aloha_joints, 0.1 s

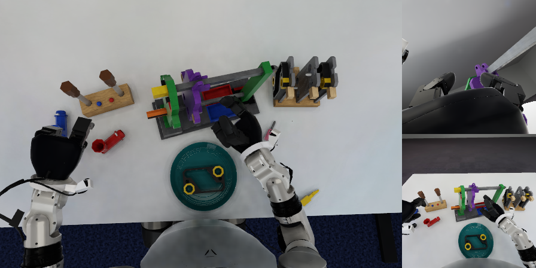R joints -3 -21 17 -20 80 20 -31, 311 -42 178, 37 63 68, 90 -7 -42, 40, tips -14 56 126, -15 105 123, -48 41 56. L joints 23 51 17 -17 45 -16 14, 272 262 142, 60 -7 -80, 68 -48 55, 38, tips 10 53 125, 11 100 132, 47 35 55. Camera 155 15 692, 20 -1 -98, -3 -100 1
[0.405, 0.882, 0.289, -0.304, 0.792, -0.286, 0.245, 0.40, 0.010, 0.053, 0.125, 0.011, 0.100, 0.132, 0.047, 0.035, 0.055, -0.044, -0.366, 0.304, -0.343, 1.399, 0.350, -0.532, 0.43, -0.014, 0.056, 0.126, -0.015, 0.105, 0.123, -0.048, 0.041, 0.056]

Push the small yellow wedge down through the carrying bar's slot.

[0.419, 0.949, 0.296, -0.212, 0.808, -0.310, 0.209, 0.48, 0.010, 0.053, 0.125, 0.011, 0.100, 0.132, 0.047, 0.035, 0.055, 0.044, -0.412, 0.292, -0.479, 1.384, 0.341, -0.573, 0.50, -0.013, 0.057, 0.126, -0.015, 0.105, 0.123, -0.048, 0.041, 0.056]
